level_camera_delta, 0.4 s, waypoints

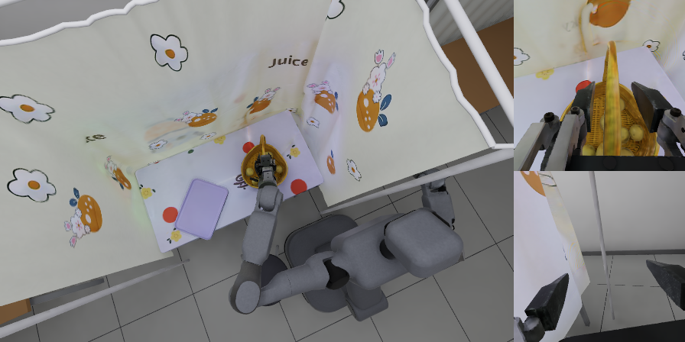R 598 1236 460, -61 26 75, 78 0 63, 88. L 18 1177 360, -7 61 79, 100 0 9, 41. Camera 1470, -1 97 23, 100 1 0

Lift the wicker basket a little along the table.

L500505504499500501459
